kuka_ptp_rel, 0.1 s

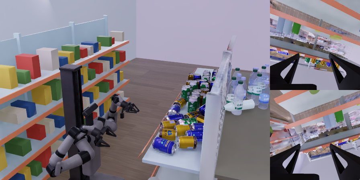R joints 43 77 135 -132 18 -48 -75, 318 -245 -125, 93 4 -36, 8 95 30, 89. L joints 21 65 117 -142 23 -49 -87, 320 249 -132, 93 -1 -36, -11 94 -31, 89. Torso joints 162. Base. Camera 980 -1692 795, -31 89 -34, 94 33 0

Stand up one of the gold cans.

R: PTP_REL {A1 0.36, A2 -1.59, A3 0.00, A4 -1.11, A5 -0.81, A6 0.00, A7 1.26}
L: PTP_REL {A1 1.10, A2 -1.56, A3 0.46, A4 -1.00, A5 -0.69, A6 -0.59, A7 0.99}
SET_torso({t1 9.4})
